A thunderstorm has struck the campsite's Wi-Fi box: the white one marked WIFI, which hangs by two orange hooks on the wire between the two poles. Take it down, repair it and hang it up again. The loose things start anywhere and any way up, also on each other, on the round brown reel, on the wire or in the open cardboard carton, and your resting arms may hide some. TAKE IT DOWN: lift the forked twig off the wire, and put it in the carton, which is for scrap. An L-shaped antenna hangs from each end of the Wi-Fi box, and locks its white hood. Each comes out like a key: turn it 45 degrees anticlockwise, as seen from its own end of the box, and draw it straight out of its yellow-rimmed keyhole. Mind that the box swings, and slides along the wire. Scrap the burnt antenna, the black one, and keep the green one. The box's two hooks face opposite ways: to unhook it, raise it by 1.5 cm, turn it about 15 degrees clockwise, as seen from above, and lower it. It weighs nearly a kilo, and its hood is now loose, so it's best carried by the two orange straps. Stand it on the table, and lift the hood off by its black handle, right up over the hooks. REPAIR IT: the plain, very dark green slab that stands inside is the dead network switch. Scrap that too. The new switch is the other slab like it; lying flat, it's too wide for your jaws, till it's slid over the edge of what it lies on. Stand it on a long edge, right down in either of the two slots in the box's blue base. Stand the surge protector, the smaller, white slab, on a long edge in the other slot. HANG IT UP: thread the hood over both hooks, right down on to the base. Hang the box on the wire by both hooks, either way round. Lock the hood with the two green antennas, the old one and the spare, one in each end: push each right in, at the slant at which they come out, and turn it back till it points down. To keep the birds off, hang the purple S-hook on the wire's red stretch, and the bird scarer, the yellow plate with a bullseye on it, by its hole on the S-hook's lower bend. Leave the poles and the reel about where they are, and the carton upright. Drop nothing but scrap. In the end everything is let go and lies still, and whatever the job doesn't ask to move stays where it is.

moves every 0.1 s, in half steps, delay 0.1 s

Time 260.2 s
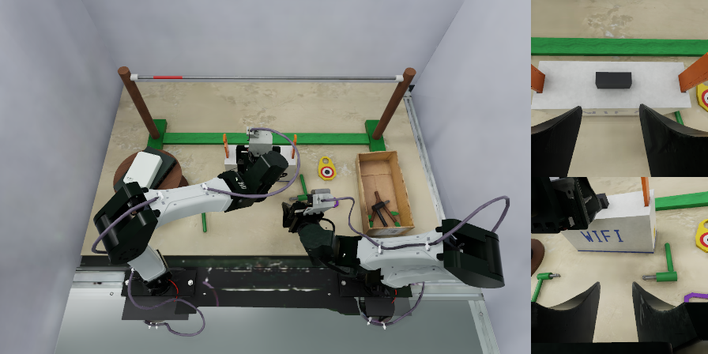C561 R518706345471516594593529524036 L495703376503542591600501497067

R506510500499500493500
R507510502499502493500
R507510502499502493500
R507510502499502493500
R508510503499502493500
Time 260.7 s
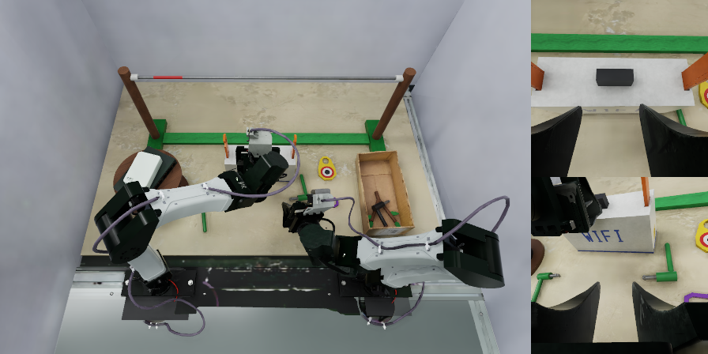C561 R518706345471516594593529524036 L495703376502544590600501497067

R507510502499502493500
R507510502499502493500
R507510502499500493500
R508510503499502493500
R507510502499502493500
R506510500499500493500
R507510502499500493500 L501500507
R508510503499502493500 L505502514
R507510502499502493500 L506506530
R506510500499500493500 L509510536501498501500
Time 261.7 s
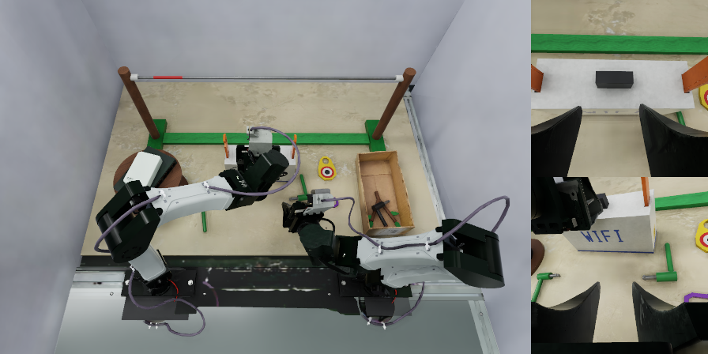C561 R518706345471516594593529524036 L495704378501544590600500498067

R507510502499500493500 L509508536
R507510502499502493500 L511504531
R507510502499500493500 L509498527
R506510500499500493500 L509496524
R507510502499502493500 L508498523
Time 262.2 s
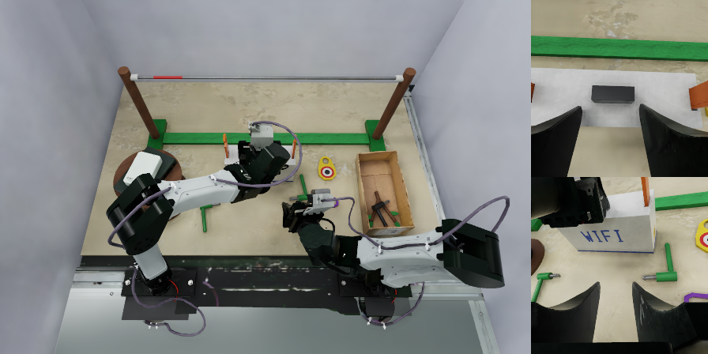C561 R518706345471516594593529524036 L495707384499545589600500501067

R506510500499500493500 L508498520
R507510502499500493500 L507500519
R507510502499502493500 L505504517
R507510502499500493500 L504504513
R506510500499500493500 L504504507
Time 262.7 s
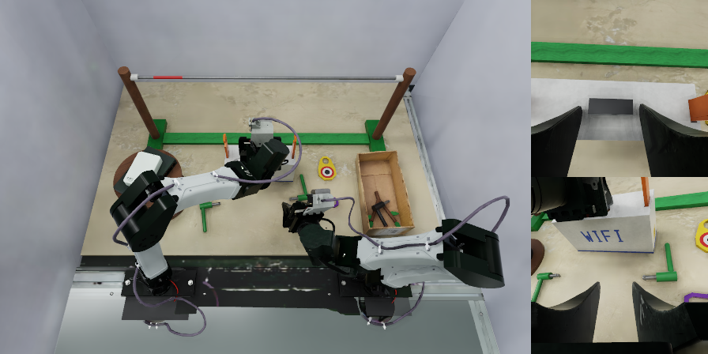C561 R518706345471516594593529524036 L496707387500544590600499500067

R507510502499502493500 L503504503
R506510500499500493500 L503504503
R507510502499500493500 L501504501
R507510502499502493500
R507510502499500493500
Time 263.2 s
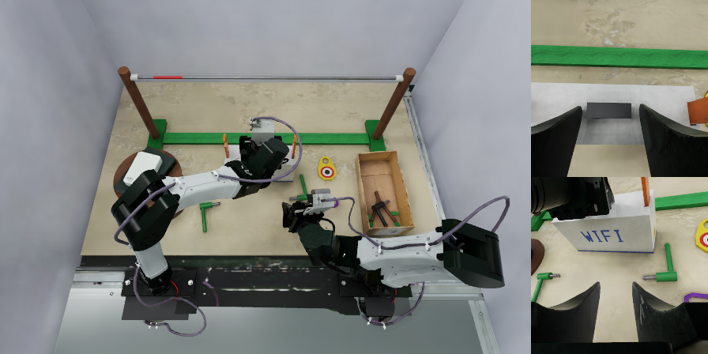C561 R518706345471516594593529524036 L496707387501543590600500499067

R506510500499500493500
R507510502499502493500
R506510500499500493500
R507510502499502493500 L499504499
R507510502499502493500 L499504499
R507510502499502493500 L499504499
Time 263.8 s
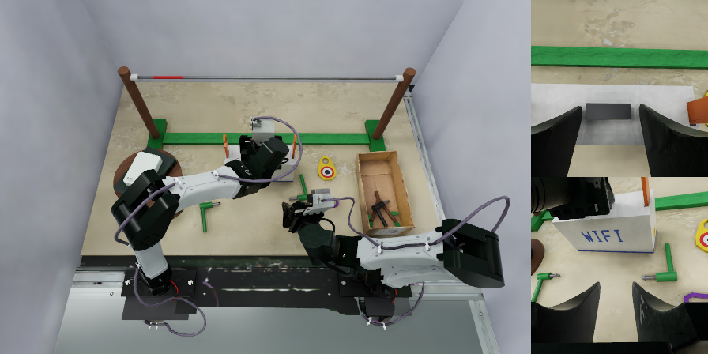C561 R518706345471516594593529524036 L497707387501543590600500499067

R507510502499502493500 L497504497
R507510502499502493500 L497504497
R508510503499502493500 L497504497
R508510503499502493500 L497504497
R507510502499502493500 L497504497
R507510502499500493500 L497504497
R507510502499500493500 L497504497
R507510502499502493500 L497504497
R506510500499500493500 L499504499
R506510500499500493500 L499504499
R507510502499502493500 L499504499
R507510502499502493500 L497504497
R507510502499502493500 L499504499500500500460
R508510503499502493500 L499502499500500500460
R507510502499502493500 L497504497500500500460
R507510502499502493500 L502504496497500500460
R507510502499500493500 L500504497497500500460
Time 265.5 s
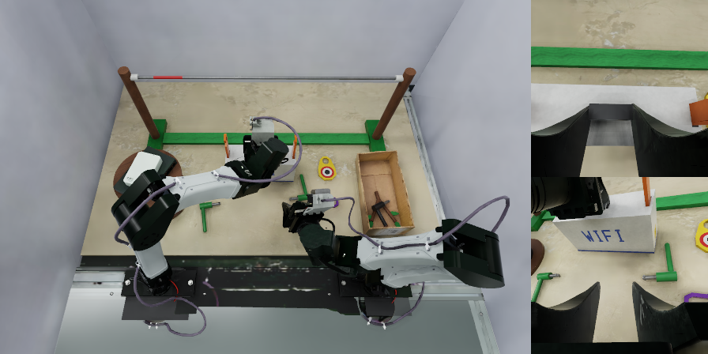C561 R518706345471516594593529524036 L496707388501543590600500499046

R508510503499502493500 L500504497497500500460
R507510502499502493500 L500504497
R506510500499500493500 L500504497
R507510502499500493500 L500504497
R507510502499502493500 L500504497
R507510502499502493500 L500504497
R506510500499500493500 L500504497
R507510502499502493500 L500502497
R507510502499502493500 L500504497
R507510502499502493500 L500502497
R507510502499502493500 L500502497
R508510503499502493500 L500504497
R507510502499500493500 L500504497
R507508502499500493500 L500504497
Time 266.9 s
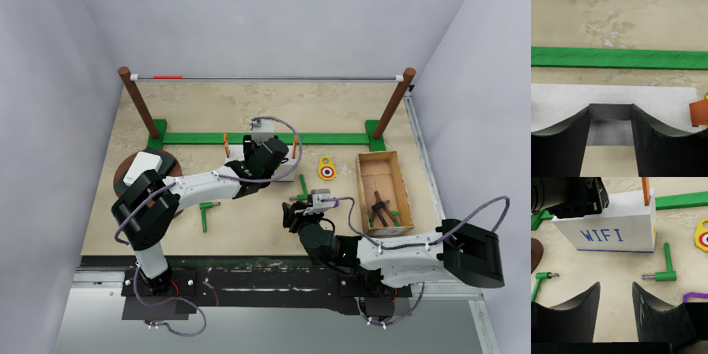C561 R518706345471517594593528524036 L496707388501543590600500499046

R506508500500500494500 L500504497
R506508500 L500502497
R503506500 L500502497
R503504500 L500502497
R503504500 L500502497
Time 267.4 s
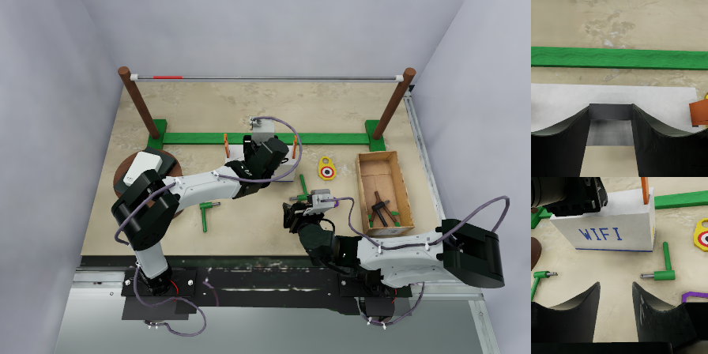C561 R518707345471517594593528524036 L496707388501543590600500499046

R503504503 L500502497
R503504503 L500502497
R503504503
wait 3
L499496499503500500490
L500490500
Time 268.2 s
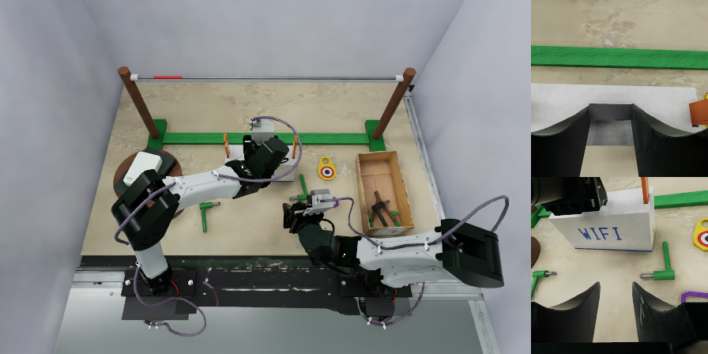C561 R518707345471517594593527524036 L496707388500543590600500499046

L499476499507500499490
L500462497510502499490
L500442500511504497490
L497422503514504498490
L497404506516504496490
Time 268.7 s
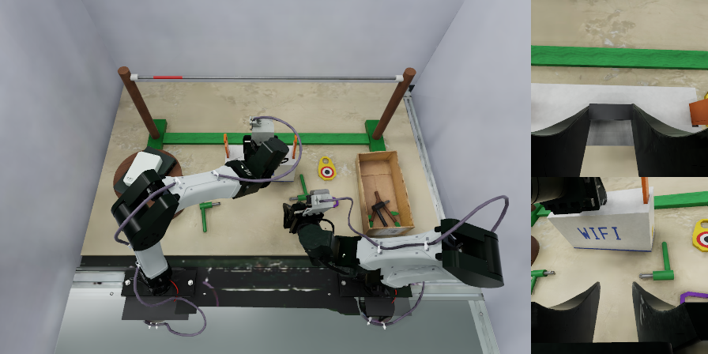C561 R518707345471517594594526524036 L496707387501544590600500499046

L498386507516504496490
L503372511519500493490
L505360514521496491490
L502350517524492488490
L502356520526492486490
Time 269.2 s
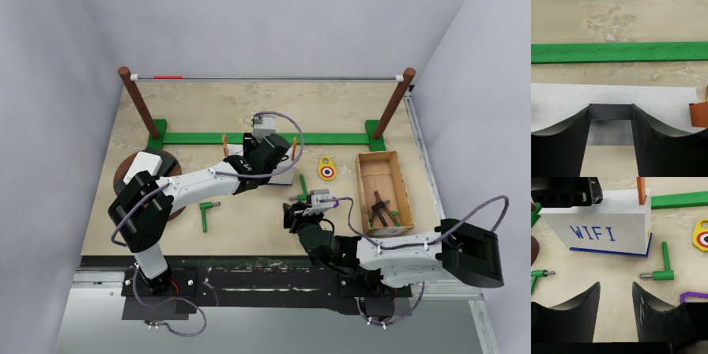C561 R518707345471517594594526524036 L496703386500549587600505497046

L499352523530490485490
L497348523530488485490
L497356523532488484490
L497348523533486485490
L497346523533484485490
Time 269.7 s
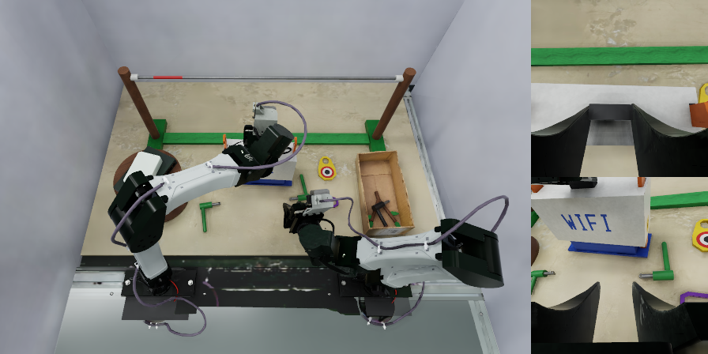C561 R518707345471517594594526524036 L496696386499551586600505498046

L497354523533486485490
L497348525534484484490
L492354524530484485490
L492350521529484487490
L494360522527486488490
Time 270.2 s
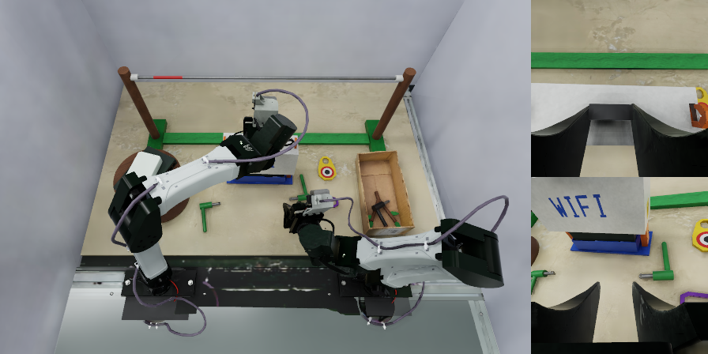C561 R518707345471517594594526524036 L496684386498551586600504500046

L495382521526488489490
L495408521526488492490
L497426520526490492490
L498438521524490494490
L498440521526490492490
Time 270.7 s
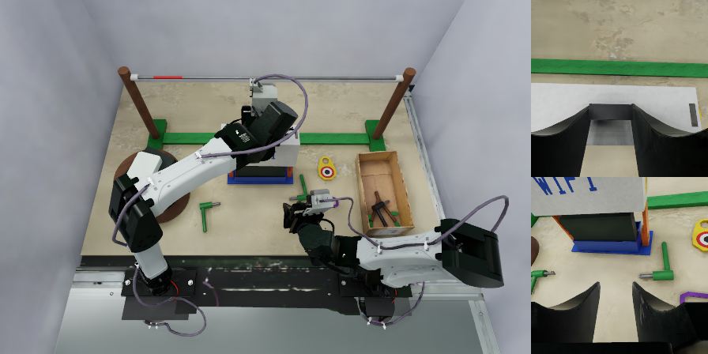C561 R518707345471517594594526524036 L496677386498550587600503501046

L498440521526490492490
L498440521526490492490
L498440521524490491490
L498440521524490491490
L498440521526490492490
L498438521526490492490
L498440521526490492490
L498440521524490491490
L498440521524490491490
L498440521526490492490
L498438521526490492490
L498438521526490492490
L498440521524490491490
L498440521524490491490
L498438521526490492490
L498440521526490492490
L498440521526490492490
L498440521524490491490
L498440521524490491490
L498440521526490492490
L498440521526490492490
R511496506497502497500 L500430520524490494490
R524490513496502496500 L498420518523490492490
R545482527490504490500 L500400514523492492490
R557472534486502488500 L498384510523494492490
R553476532485498484500 L498380510524494491490
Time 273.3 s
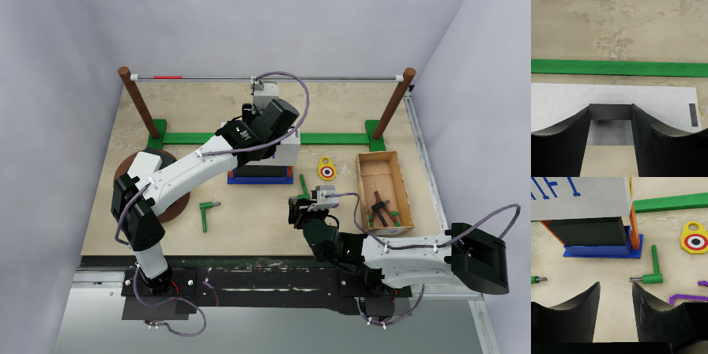C561 R526706349478520595595525517036 L496673386497551586600504501046

R550474529483496483500 L498380507523496492490
R549478528481492477500 L500384506521496493490
R556478532479492475500 L501386504520498495490
R536480521484490480500 L500402506520496495490
R534478518483488483500 L498406504518498496490
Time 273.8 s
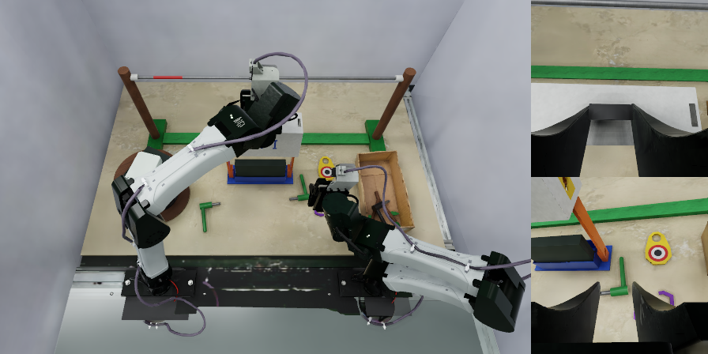C561 R540700358487529595598519507036 L497660385499550587600502500046

R535478519482486481500 L497408503517498495490
R552468531482490481500 L498400504517498495490
R536464524488490487500 L501410504519498493490
R529464522488488487500 L501422504519498493490
R532468525486486486500 L500434503517498495490
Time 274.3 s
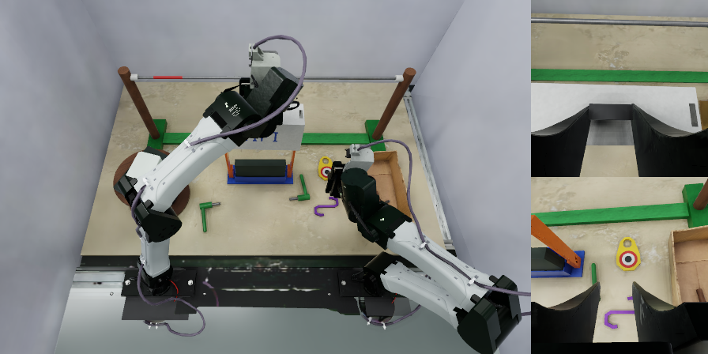C561 R551698364492539592599510504036 L496652384499550587600503499046

R550460535483492485500 L501436507517498495490
R535464528489492488500 L504436510520498492490
R529462525489488488500 L503440509520498492490
R532464528489486488500 L503444509521498491490
R539462532489490488500 L504442510521498491490
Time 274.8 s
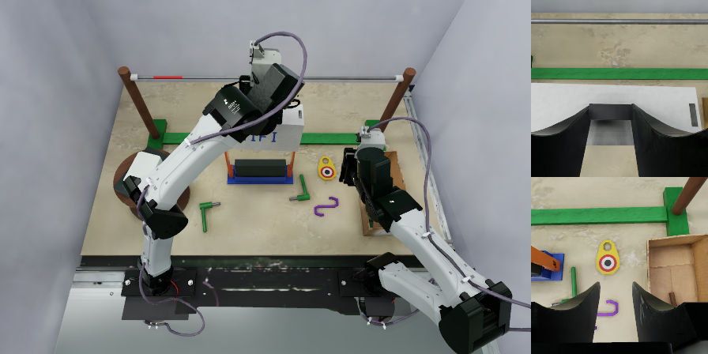C561 R562694370498549587600502501036 L496651383498552585600506499046

R535460531492492491500 L511446503522498488490
R518464522493488493500 L517452492522498488490
R503470511496488496500 L529466470522498488490
R497474506500488497500 L537478451523496486490
R489476503501490499500 L531474451524494485490
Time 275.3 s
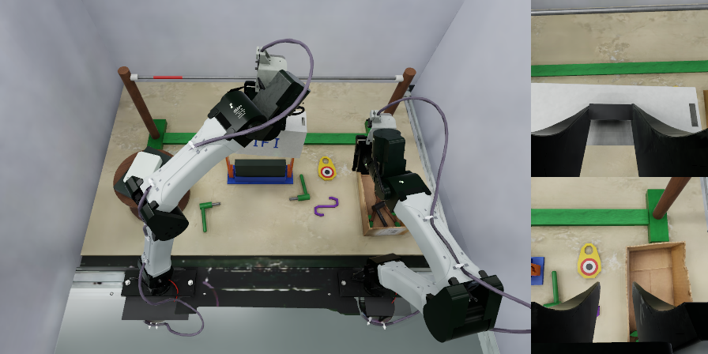C561 R569692374502554584600497499036 L500654379499552586600506497046

R489476503503490500500 L528480446522494485490
R490474504504492502500 L530482447522492485490
R489472505506492503500 L524476447524488482490
R489472505506494503500 L508454465527486479490
R489472505506494503500 L504458466527486479490
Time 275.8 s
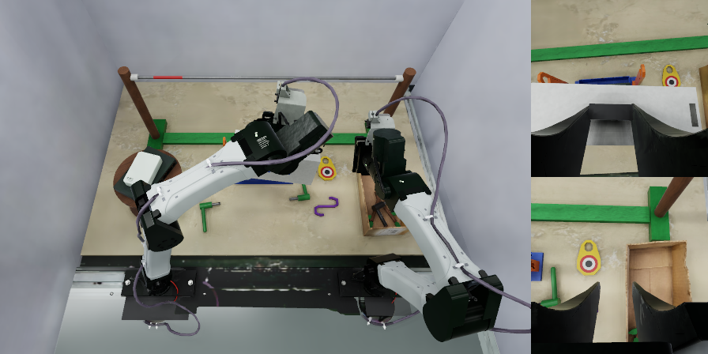C561 R569692374501555583600497501036 L509664364502555584599509492046

R490470507506494503500 L501466466527486479490
R490470507506494503500 L502476459527486479490
R490470507506494503500 L505488456527488479490
R490470507507494502500 L507496458526490478490
R490472507507494502500 L501502466527490477490
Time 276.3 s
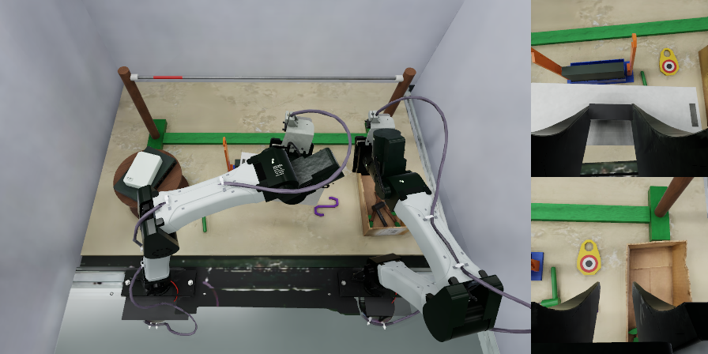C561 R569692374500555583600497502036 L511674352501555584599511492046

R491474505507494502500 L500476489528490474490
R490480504504496502500 L506474492528492471490
R491480505504496502500 L513478490529492470490
R491480505504496502500 L512496480528494471490
R493480504504496502500 L514484486528494474490
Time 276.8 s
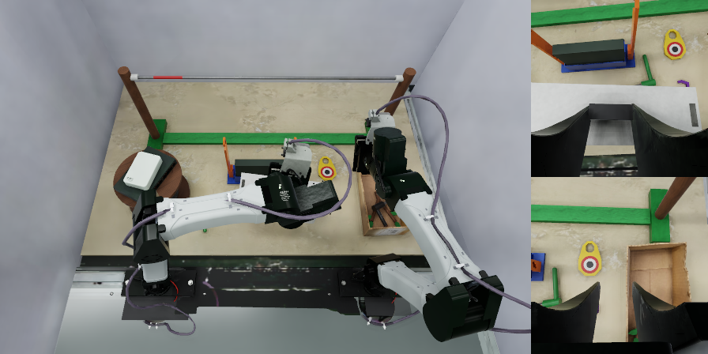C561 R569691374500555584600497502036 L511686345500555584599511492046

R493480504504496502500 L523488486526496472490
R493480504504496502500 L529488489526494472490
R491480503504496502500 L533506482525496474490
R493480504504496502500 L529492489525496477490
R493480504504496502500 L536504491525498479490
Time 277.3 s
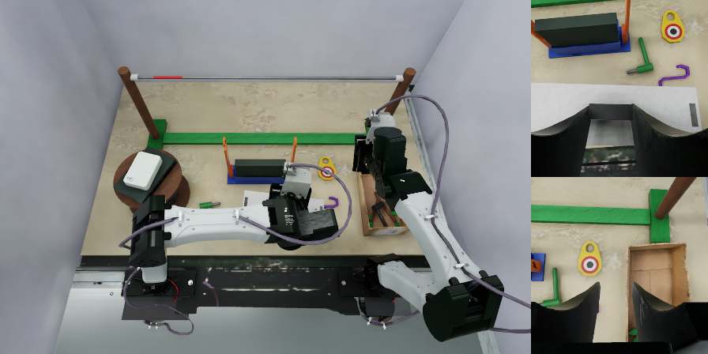C561 R569691374500555584600497502036 L513695337504555584599507491046

R493480504504496502500 L538514494523496481490
R493482504504496502500 L541524494524496482490
R493482504504496502500 L537528495523498484490
R493484504504496502500 L531518504523498484490
R494488503 L527506513524496482490
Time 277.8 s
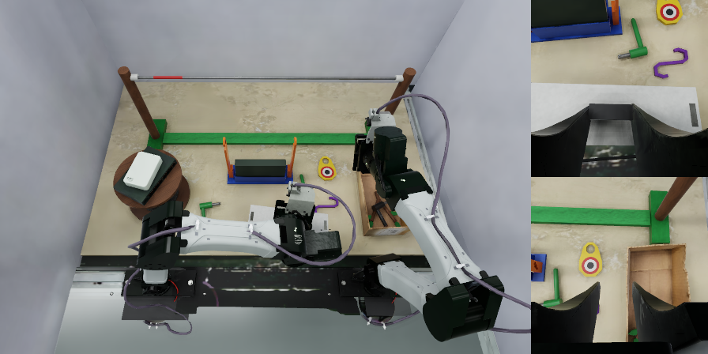C561 R569690374500555584600497502036 L516705332505555583599507490046

R494488503 L525490518524496482490
R494488503 L524490519523498484490
R494486503 L518494516522498488490
R494486503 L515498516521498491490
R494488503 L511496514520500495490
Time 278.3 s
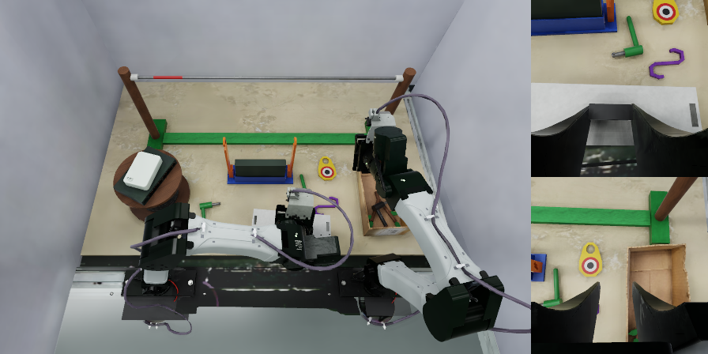C561 R568690374500554584600497503036 L518708332507553585600500492046

R496490501 L511500514518500496490
R496490501 L510506516518500496490
R496490501 L510508516516500496490
R496492501 L510510513516500496490
R496490501 L510512513511500497490
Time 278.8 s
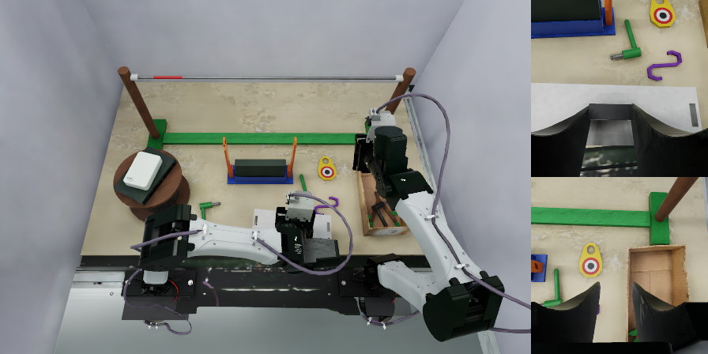C561 R568690375499554584600497503036 L519708332508549587600500491046

R496490501 L508512512511500497490
R496490501 L507512510509500497490
R496492501 L507512510509500497490
R496490501 L507512510509500497490
R496492501 L508512509507500499490
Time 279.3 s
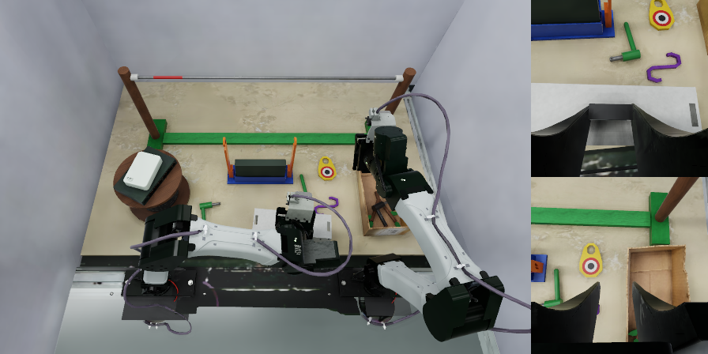C561 R568690375499554584600497503036 L519708332508548588600500491046

R496492501 L508512509507500499490
R496492501 L508512509507500499490
R497492500 L508510509507500499490
R497492500 L508510509507500499490
R497494500 L508512509507500499490
R496494501 L508510509507500499490
R496494501 L508512509507500499490
R497494500 L508512509507500499490
R497494500 L508512509507500499490
R497494500 L508512509507500499490
R497494500 L508512509507500499490
R497494500 L508510509507500499490
R497494500 L508512509507500499490
R497494500 L508512509507500499490
R499494501 L508512509507500499490
R500494500 L508512509507500499490
R500496500 L508512509507500499490
L508512509507500499490
L508512509507500499490
R496496498500496500500 L507510507506500497490
R490496496499492499500 L506508506
R478492488496480496500 L504506504504500499490
R466494482493470493500 L503504500501500499490
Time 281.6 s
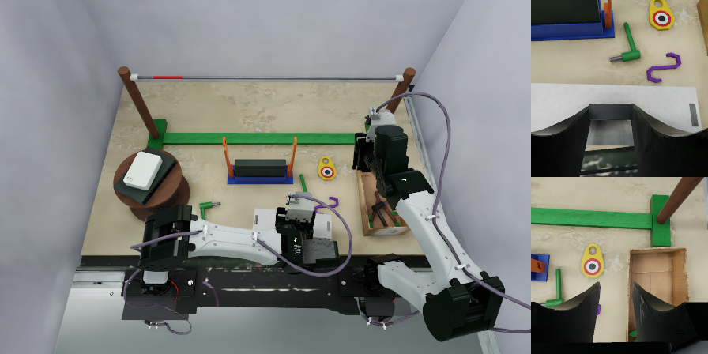C561 R567688375497554584600497506036 L519708332508548588600500491046

R451494475490458490500 L503504500
R444496470488452487500 L504502499500502497490
R440498466485448487506 L504502499500502497522
R440500466483446485506 L504502499500500497522
R440508466481446485507 L504498493500500497522
